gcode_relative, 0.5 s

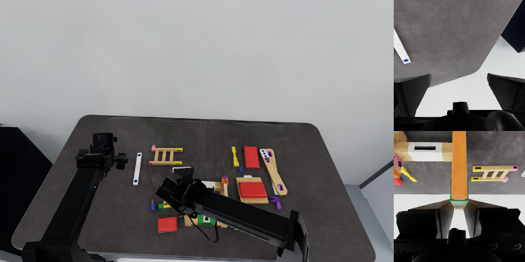R 306 73 184, 73 0 -68, 0 100 0, 12. L 377 418 198, 51 45 -73, -19 89 42, 86. Camera -55 41 886, 66 1 -75, 4 -100 2

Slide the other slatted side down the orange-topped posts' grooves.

T1 G91 G1 X-1.3 Y-1.9 Z-2.7 A0.0 B-0.5 C-0.5 S0.0
T2 G91 G1 X0.0 Y0.0 Z0.0 A0.0 B0.0 C0.0 S87.8
